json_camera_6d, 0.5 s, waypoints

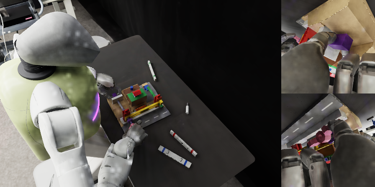R -34 185 1060, -4 7 100, -86 51 -7, 48, tips -46 -64 203, -43 -121 201, -20 -74 103, 1 -77 96, 20 -84 87. L -148 18 1181, 38 79 49, 80 -54 25, 20, tips -43 79 197, -42 108 198, -20 74 102, 0 76 96, 18 82 86. Camera 1023, 0 -60 -80
{"right": {"position": [-0.034, 0.185, 1.060], "rotation": [0.512, 0.858, -0.041, -0.858, 0.508, -0.074], "gripper": 0.048, "thumb": [-0.046, -0.064, 0.203], "index": [-0.043, -0.121, 0.201], "middle": [-0.020, -0.074, 0.103], "ring": [0.001, -0.077, 0.096], "little": [0.020, -0.084, 0.087]}, "left": {"position": [-0.148, 0.018, 1.181], "rotation": [-0.462, -0.295, 0.837, 0.803, -0.539, 0.253], "gripper": 0.020, "thumb": [-0.043, 0.079, 0.197], "index": [-0.042, 0.108, 0.198], "middle": [-0.020, 0.074, 0.102], "ring": [0.000, 0.076, 0.096], "little": [0.018, 0.082, 0.086]}}

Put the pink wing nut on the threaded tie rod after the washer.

{"right": {"position": [-0.038, 0.179, 1.064], "rotation": [0.511, 0.859, -0.039, -0.858, 0.507, -0.075], "gripper": 0.000, "thumb": [-0.046, -0.064, 0.203], "index": [-0.043, -0.121, 0.201], "middle": [-0.020, -0.074, 0.103], "ring": [0.001, -0.077, 0.096], "little": [0.020, -0.084, 0.087]}, "left": {"position": [-0.148, 0.018, 1.182], "rotation": [-0.463, -0.295, 0.836, 0.802, -0.540, 0.254], "gripper": 0.000, "thumb": [-0.043, 0.078, 0.197], "index": [-0.042, 0.108, 0.198], "middle": [-0.020, 0.074, 0.102], "ring": [0.000, 0.076, 0.096], "little": [0.018, 0.082, 0.086]}}
